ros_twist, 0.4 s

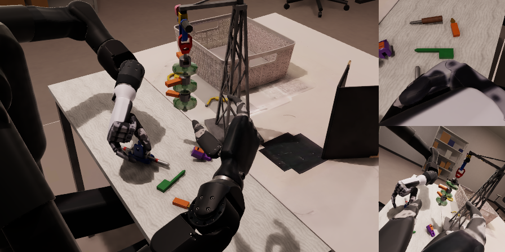R 389 -231 260, 1 100 -1, 89 0 46, 72, tips 6 78 173, 7 165 178, -12 101 122, -23 102 121, -37 101 123. L 303 -52 64, 31 -59 -75, -90 -44 -3, 43, tips 29 103 164, 31 168 168, 30 111 106, 50 114 101, 65 118 97. Camera 47 -779 683, 39 72 -58, 88 -48 -1

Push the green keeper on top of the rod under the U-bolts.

right_twist: {linear: {x: 0.000, y: -0.004, z: 0.001}, angular: {x: -0.01, y: 0.01, z: 0.01}}
right_gripper: {position: 0.078}
right_thumb: {thumb_x: 0.000, thumb_y: 0.000, thumb_z: 0.000}
right_index: {index_x: 0.000, index_y: 0.000, index_z: 0.000}
right_middle: {middle_x: 0.000, middle_y: 0.000, middle_z: 0.000}
right_ring: {ring_x: 0.000, ring_y: 0.000, ring_z: 0.000}
right_little: {little_x: 0.000, little_y: 0.000, little_z: 0.000}
left_twist: {linear: {x: 0.029, y: -0.067, z: -0.035}, angular: {x: -0.02, y: 0.01, z: 0.01}}
left_gripper: {position: 0.050}
left_thumb: {thumb_x: 0.000, thumb_y: 0.000, thumb_z: 0.000}
left_index: {index_x: 0.000, index_y: 0.000, index_z: 0.000}
left_middle: {middle_x: 0.000, middle_y: 0.000, middle_z: 0.000}
left_ring: {ring_x: 0.000, ring_y: 0.000, ring_z: 0.000}
left_little: {little_x: 0.000, little_y: 0.000, little_z: 0.000}
